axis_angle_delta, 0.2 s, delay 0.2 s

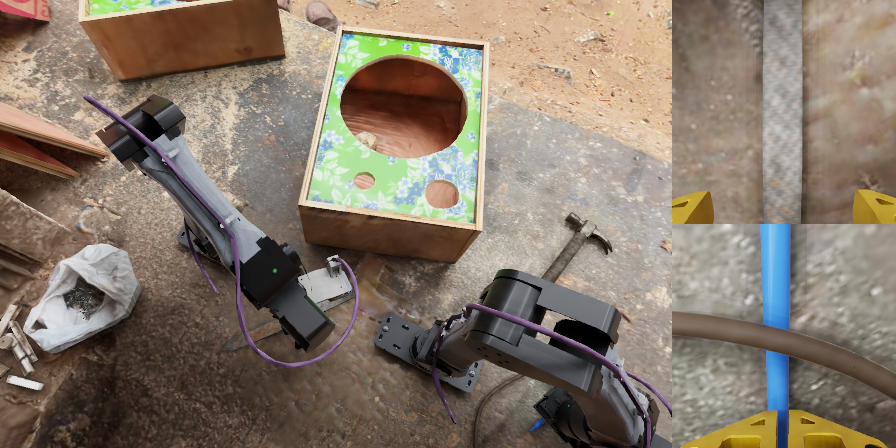R 6 -477 18, 13 -7 -99, -43 -90 1, 0. L -41 10 77, 16 -13 -98, -62 -79 0, 50. Camera -166 -124 866, 35 18 -92, 46 -89 0

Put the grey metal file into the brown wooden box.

right position: -0.2 0.7 -0.9; rotation: 0.91 0.42 0.00 2.0
left position: -0.2 -0.5 -1.0; rotation: -0.73 0.38 -0.57 1.4; gripper: 4.9
